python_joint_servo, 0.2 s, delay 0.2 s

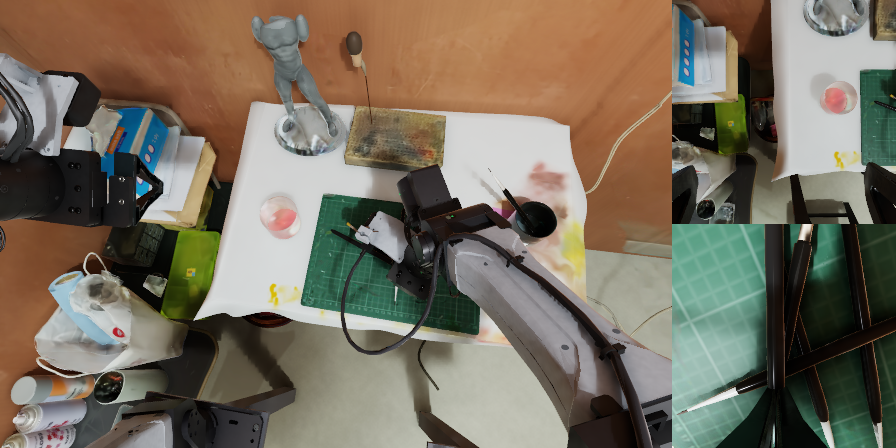R joints 25 101 63 -43 -8 -41, 296 -68 28, 7 18 -98, 91 -41 -1, 4. L joints 14 77 98 -83 6 12, 279 280 301, 48 0 -88, 0 -100 0, 98. Camera 133 -20 638, 35 12 -93, 15 -99 -8
right.servo_j([0.431, 1.769, 1.095, -0.749, -0.136, -0.712])
right.gripper.move(0.004)
left.servo_j([0.240, 1.350, 1.705, -1.442, 0.110, 0.216])
left.gripper.move(0.098)

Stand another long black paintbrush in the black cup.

right.servo_j([0.389, 1.707, 1.241, -0.980, -0.090, -0.806])
right.gripper.move(0.000)
